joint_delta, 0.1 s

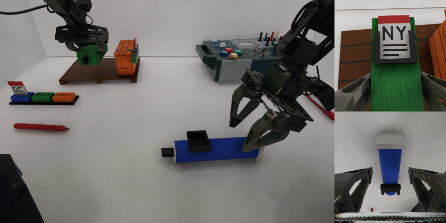R joints 32 2 61 46 23 77, 168 -110 62, -3 34 -94, -100 -6 1, 63. L joints -1 32 13 16 5 -17, 554 287 92, 64 2 -76, 0 -100 -3, 57. Camera -111 29 324, 80 1 -60, 0 -100 -1

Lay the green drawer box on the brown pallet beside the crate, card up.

R500500500500500500501 L508524487538479460489
